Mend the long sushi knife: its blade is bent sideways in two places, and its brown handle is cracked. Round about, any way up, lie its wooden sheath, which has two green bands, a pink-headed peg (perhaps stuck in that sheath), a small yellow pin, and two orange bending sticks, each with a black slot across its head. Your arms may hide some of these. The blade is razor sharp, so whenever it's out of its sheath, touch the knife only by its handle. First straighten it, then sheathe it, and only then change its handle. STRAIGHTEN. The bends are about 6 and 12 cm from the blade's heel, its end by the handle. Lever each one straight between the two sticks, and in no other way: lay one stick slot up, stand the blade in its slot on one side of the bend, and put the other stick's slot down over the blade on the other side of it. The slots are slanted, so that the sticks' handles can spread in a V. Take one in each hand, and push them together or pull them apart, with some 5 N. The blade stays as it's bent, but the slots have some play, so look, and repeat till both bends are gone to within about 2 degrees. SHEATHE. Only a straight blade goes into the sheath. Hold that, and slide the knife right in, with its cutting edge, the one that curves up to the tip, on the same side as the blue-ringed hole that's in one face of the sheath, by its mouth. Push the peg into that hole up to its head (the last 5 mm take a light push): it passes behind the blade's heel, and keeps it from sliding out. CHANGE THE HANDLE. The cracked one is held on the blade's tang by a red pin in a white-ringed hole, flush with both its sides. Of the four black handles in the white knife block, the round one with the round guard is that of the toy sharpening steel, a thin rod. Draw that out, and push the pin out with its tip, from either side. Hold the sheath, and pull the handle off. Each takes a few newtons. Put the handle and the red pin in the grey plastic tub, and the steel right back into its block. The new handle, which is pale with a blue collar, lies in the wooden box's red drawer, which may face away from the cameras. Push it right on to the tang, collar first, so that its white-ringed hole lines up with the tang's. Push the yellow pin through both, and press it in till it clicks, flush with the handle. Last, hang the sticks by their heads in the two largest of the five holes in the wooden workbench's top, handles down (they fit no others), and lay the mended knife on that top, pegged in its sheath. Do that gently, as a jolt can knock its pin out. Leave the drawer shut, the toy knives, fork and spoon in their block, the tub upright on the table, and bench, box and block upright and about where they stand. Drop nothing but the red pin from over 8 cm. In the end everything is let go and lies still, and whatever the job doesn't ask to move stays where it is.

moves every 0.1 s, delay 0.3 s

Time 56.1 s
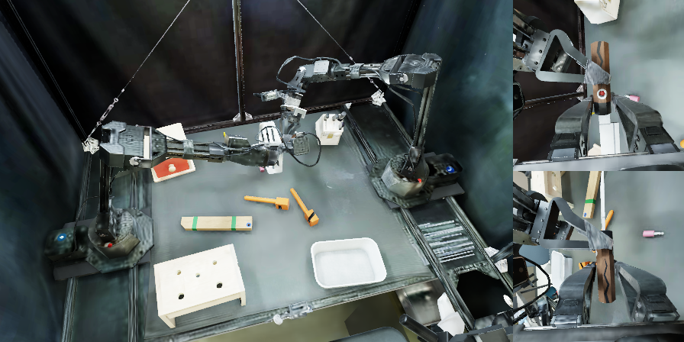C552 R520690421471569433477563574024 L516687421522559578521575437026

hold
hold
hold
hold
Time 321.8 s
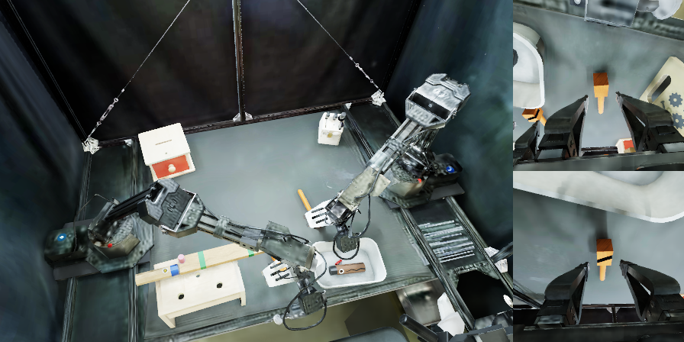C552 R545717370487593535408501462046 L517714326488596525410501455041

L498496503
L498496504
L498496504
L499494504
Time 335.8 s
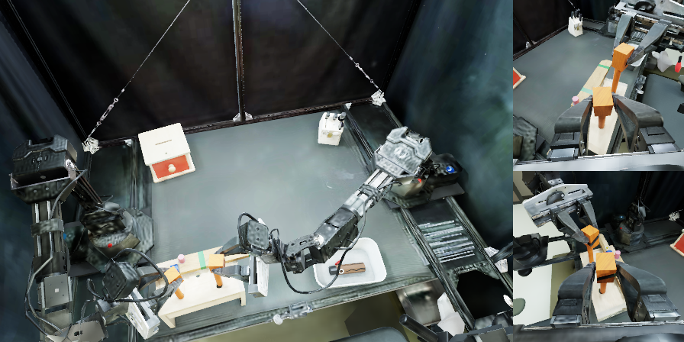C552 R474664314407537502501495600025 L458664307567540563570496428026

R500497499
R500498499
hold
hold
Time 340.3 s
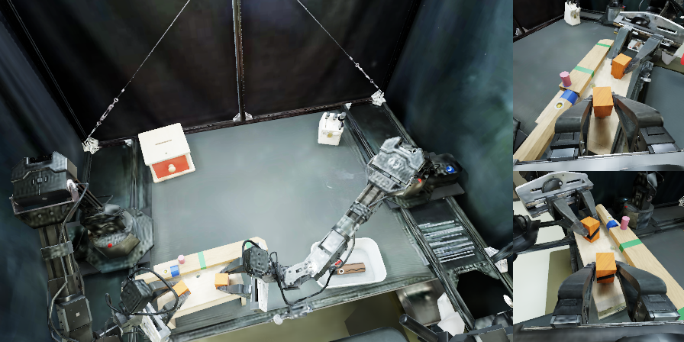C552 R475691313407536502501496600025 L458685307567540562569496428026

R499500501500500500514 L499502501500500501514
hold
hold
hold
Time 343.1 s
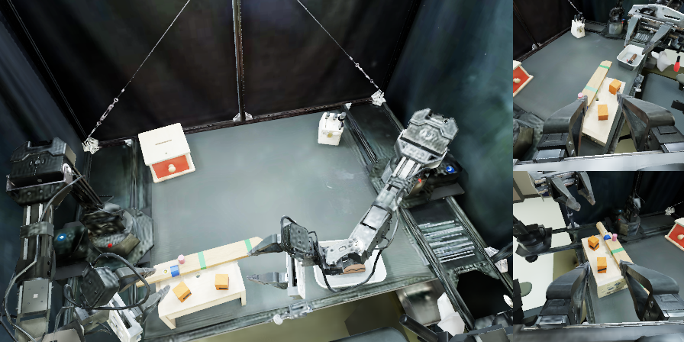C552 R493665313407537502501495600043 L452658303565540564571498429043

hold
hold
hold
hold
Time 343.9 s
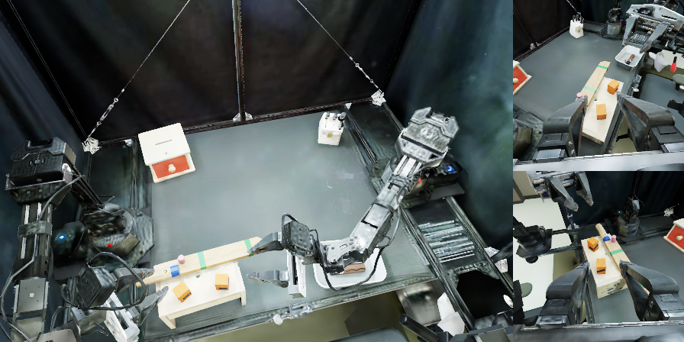C552 R493664313407537502501495600043 L452656302566541563570496428043

hold
hold
hold
hold
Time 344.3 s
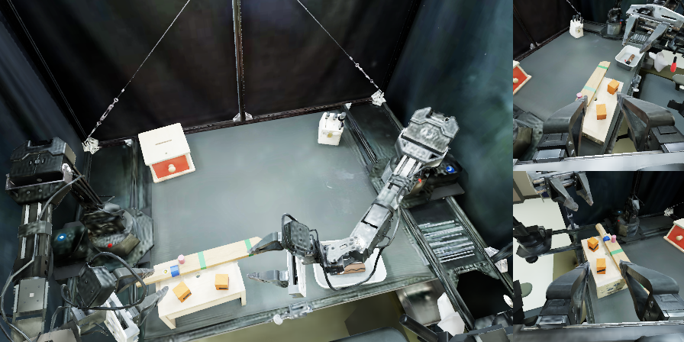C552 R493664313407537502501495600043 L452656302566541563570496428043

hold
hold
hold
hold
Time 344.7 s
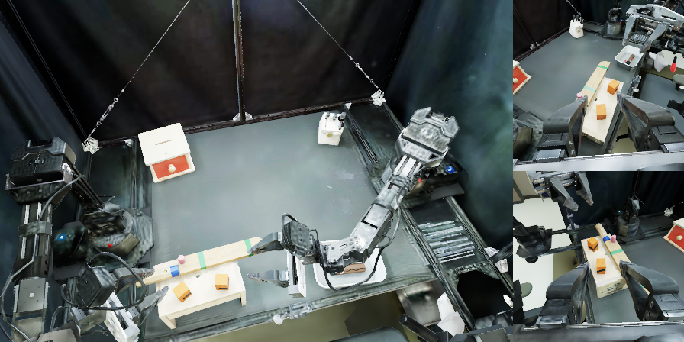C552 R493664313407537502501495600043 L452656302566541563570496428043

done
